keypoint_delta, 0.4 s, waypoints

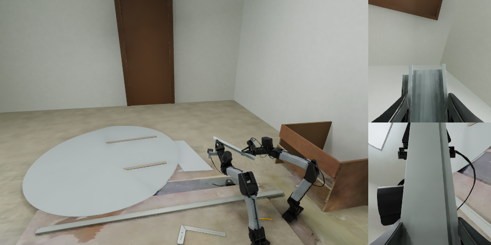R 449 795 1253, -99 15 7, 16 85 50, 44. L 265 764 1356, -21 -46 86, -16 -85 -50, 35. Camera 1242, 0 40 92, 100 0 0

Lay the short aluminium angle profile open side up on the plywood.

R487524419521430547485425496 L490441440558586553528581509
